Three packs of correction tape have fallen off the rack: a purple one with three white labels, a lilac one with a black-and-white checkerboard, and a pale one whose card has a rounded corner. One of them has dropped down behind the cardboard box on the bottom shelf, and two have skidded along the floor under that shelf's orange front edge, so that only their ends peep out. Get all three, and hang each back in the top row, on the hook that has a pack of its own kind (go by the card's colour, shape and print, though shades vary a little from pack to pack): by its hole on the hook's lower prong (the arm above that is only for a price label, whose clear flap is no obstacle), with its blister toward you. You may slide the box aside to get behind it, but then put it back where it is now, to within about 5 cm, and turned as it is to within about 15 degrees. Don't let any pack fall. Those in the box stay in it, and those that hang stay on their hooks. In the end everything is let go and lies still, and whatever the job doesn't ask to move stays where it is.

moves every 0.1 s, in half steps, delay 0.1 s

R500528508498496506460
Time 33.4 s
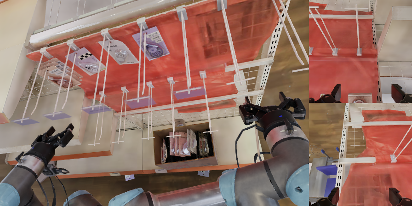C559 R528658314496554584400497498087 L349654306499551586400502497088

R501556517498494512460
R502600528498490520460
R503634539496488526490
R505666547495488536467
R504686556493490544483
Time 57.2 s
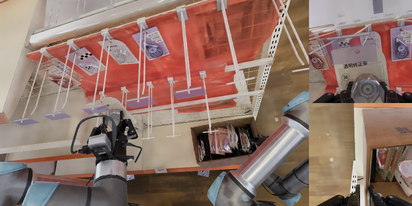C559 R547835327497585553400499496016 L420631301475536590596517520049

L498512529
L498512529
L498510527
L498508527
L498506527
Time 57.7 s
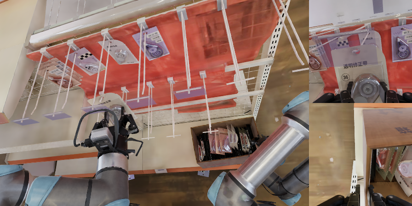C559 R547835327497585553400499496016 L419633305475536590596517520049

L498504527
L498504527
L498502527
L500502521
L500502515
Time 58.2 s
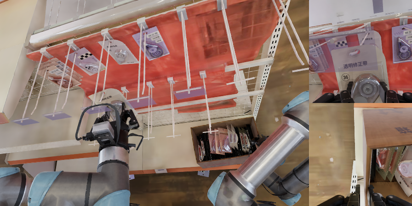C559 R547835327497585553400499496016 L419633309475536590596517520049

L500500508
L499500504
hold
hold
hold
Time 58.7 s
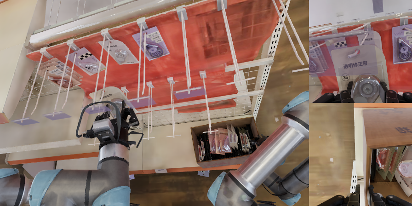C559 R547835327497585553400499496016 L419633310475536590596517520049

R502512501 L500502500501498498526
R502524501 L500502500501498498526
R502532501 L500502500501498498526
R500536500 L500502500500500500526
R492528500 L505502485500500500519
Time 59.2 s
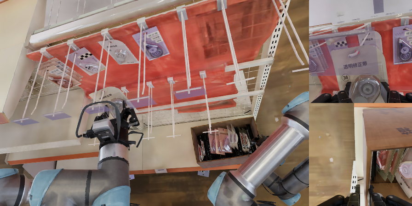C559 R547837327497585553400500496016 L419633310474536590596516521071

R485520500 L507502469
R473510498 L517502438
R465504498 L523500411
R459502498 L508532404492492485500
R455500497 L491564403484482470500
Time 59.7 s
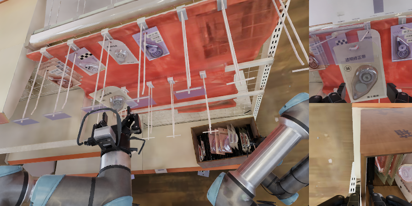C559 R545839327498585553400500496016 L421634302474536590596516521074

R449500497 L467610415473470452500
R447500496 L447648426462460438500
R447500496 L434676434456452430500
R447500496 L429692439453448427500
R447498496 L424700441452444431500
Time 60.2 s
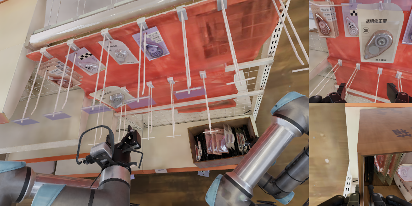C559 R537839327498585553400500496016 L413656290472561574591492541074

R445498496 L423704443451442433500
R445498496 L422706445452438437500
R445498496 L420706447453436442500
R447500496 L420704447454434444500
R447500496502498501500 L417704448455434447500
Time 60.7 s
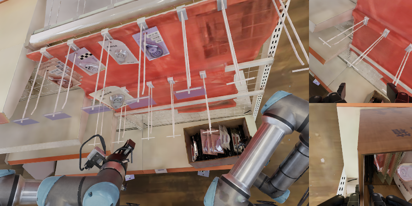C559 R530838327498585553400500496016 L401687282475585547567480571074

R447500496 L415702449459432450500
R447500496 L414702453460430452500
R447498496504500501500 L410700458461426455500
R447498495 L408700464465424458500
R447498495 L402698472466420460500
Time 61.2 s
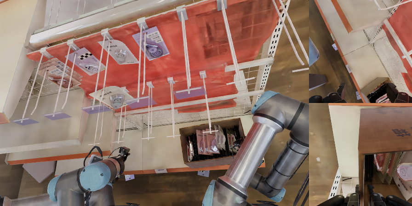C559 R522838326498584555400500496016 L387718275485597520531486594074

R447498495 L396694479470418462500
R447498496504500501500 L388690485474412463500
R447498496506500502500 L381686487477408464500
R447500496508500500500 L374678489483406466500
R447500496510498501500 L371670490487404467500
